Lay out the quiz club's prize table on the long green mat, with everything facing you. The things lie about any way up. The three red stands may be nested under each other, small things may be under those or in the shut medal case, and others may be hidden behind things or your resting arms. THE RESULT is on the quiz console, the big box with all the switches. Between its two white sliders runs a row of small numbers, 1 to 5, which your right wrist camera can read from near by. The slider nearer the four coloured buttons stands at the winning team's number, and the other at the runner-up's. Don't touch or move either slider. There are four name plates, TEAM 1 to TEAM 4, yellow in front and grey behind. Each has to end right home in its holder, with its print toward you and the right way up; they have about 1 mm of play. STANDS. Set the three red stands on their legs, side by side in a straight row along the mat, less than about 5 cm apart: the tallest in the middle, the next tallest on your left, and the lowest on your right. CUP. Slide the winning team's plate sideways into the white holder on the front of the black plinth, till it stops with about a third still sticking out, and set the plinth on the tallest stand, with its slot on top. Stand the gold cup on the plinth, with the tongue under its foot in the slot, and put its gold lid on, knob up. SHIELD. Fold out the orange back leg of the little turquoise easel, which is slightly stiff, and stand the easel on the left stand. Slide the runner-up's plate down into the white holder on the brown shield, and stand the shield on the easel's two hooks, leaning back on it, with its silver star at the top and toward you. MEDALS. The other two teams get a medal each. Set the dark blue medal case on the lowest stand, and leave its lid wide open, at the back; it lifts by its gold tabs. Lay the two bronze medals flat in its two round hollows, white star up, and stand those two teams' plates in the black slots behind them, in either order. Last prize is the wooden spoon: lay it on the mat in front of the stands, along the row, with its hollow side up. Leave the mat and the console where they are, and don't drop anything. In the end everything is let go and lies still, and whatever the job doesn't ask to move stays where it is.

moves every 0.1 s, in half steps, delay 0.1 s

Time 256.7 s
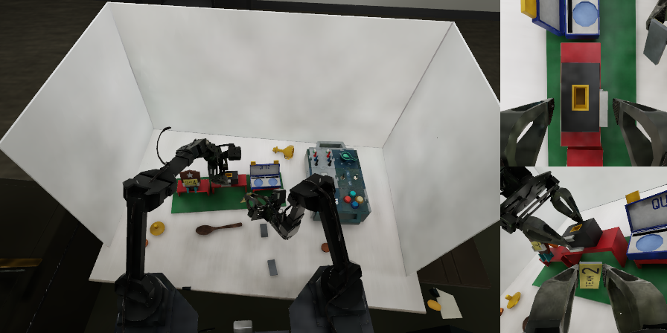C555 R500739386438520576571556543027 L479740405533594503492500600066

L507510500
L504504499
hold
hold
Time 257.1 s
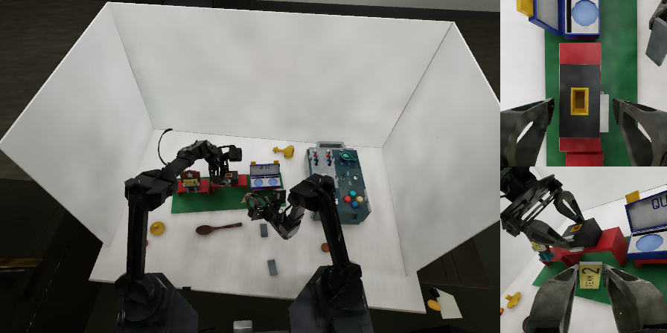C555 R500739386438520576571556543027 L479741405533594502492500600066

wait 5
L500500500500500500460
L498500501500500500460
L500500500500500500460
L500500500500500500460
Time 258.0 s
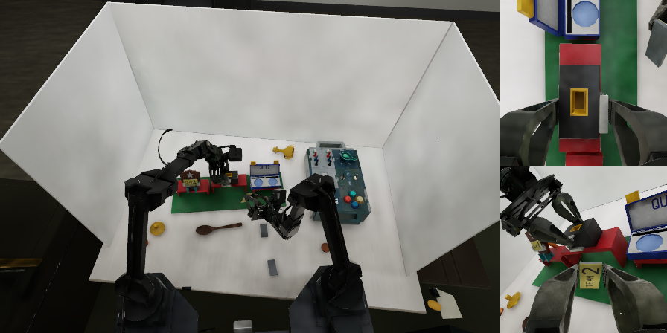C555 R500739386438520576571556543027 L480741405533594502491501600051

L498500501500500500460
L500500500500500500460
R496498505494504509490 L498492501
R494496512491510517490 L497480502
